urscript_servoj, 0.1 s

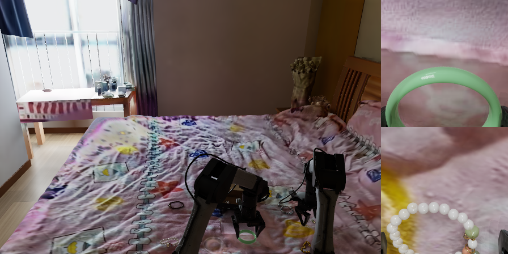R joints -19 117 83 -59 3 -47, 340 -353 51, -7 -2 -100, 48 -88 -1, 86. L joints -47 120 88 -59 1 -48, 259 -55 56, -3 1 -100, 1 -100 -1, 77. Camera -704 233 897, 93 -6 -36, -6 -100 0
servoj([-0.3245, 2.0358, 1.4444, -1.0360, 0.0462, -0.8197]) # right
rq_move(33) # right
servoj([-0.8277, 2.0972, 1.5326, -1.0305, 0.0211, -0.8355]) # left
rq_move(56) # left

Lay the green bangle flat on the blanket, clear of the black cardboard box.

servoj([-0.3246, 2.0360, 1.4167, -1.0354, 0.0463, -0.8197]) # right
rq_move(36) # right
servoj([-0.8124, 2.1064, 1.5074, -1.0187, 0.0315, -0.8200]) # left
rq_move(68) # left
